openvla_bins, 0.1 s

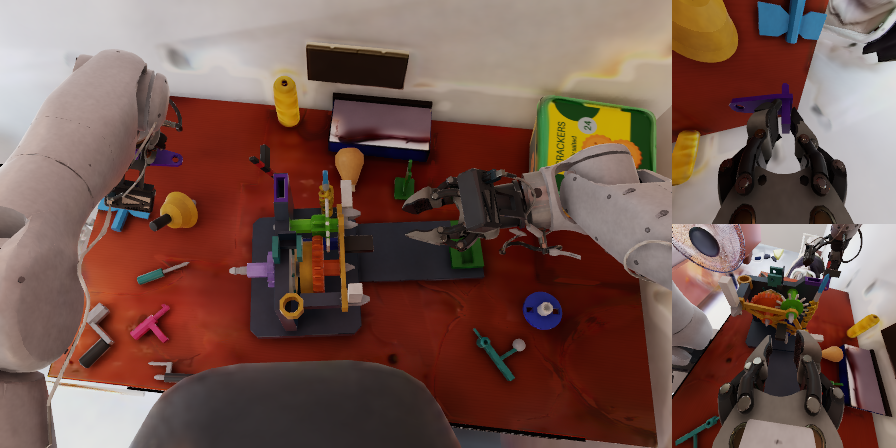R 102 -4 691, -96 16 25, -10 -97 24, 32. L -335 -130 847, -29 11 95, -95 -15 -28, 11. Camera 852, 0 -37 -93

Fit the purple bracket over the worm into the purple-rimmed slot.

134 134 128 132 132 123 69 131 133 122 127 129 126 0
